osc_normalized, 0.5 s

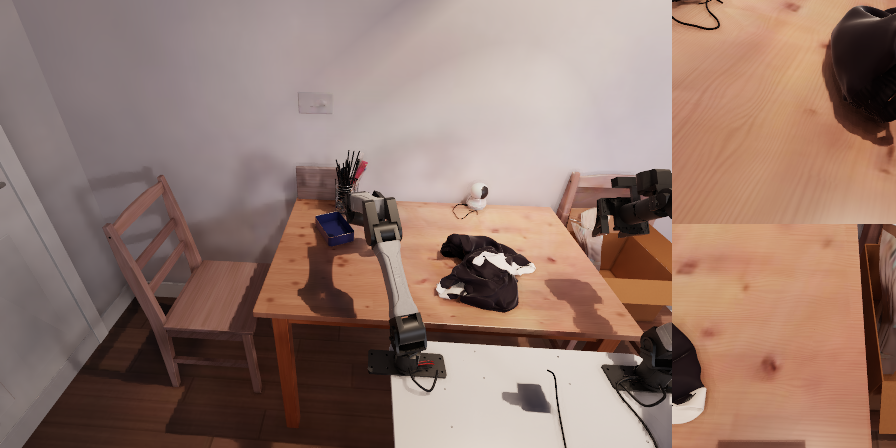R 335 -299 232, 72 2 -69, 3 -100 0, 74. L 520 325 64, 33 -85 -40, -93 -37 3, 39. Camera -601 446 852, 83 6 -55, 7 -100 0

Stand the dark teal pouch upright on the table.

[0.000, 0.000, 0.000, 0.000, 0.000, 0.000, -1.00, 0.005, 0.007, -0.004, 0.015, 0.004, -0.001, -1.00]
